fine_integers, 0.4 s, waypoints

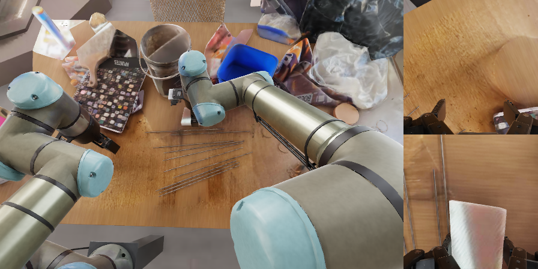R 541 45 41, 0 0 -100, 100 -1 0, 65. L 375 329 157, -1 0 -100, 45 89 0, 80. Camera 172 9 794, 36 1 -93, 3 -100 -1
54062,4526,4092,-22315,-22100,-25,6512,37510,32868,15722,-7225,-30512,-2,7987

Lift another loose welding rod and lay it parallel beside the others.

54109,4629,4118,-22322,-22105,-43,4805,38433,38583,17577,-5496,-30946,55,8741
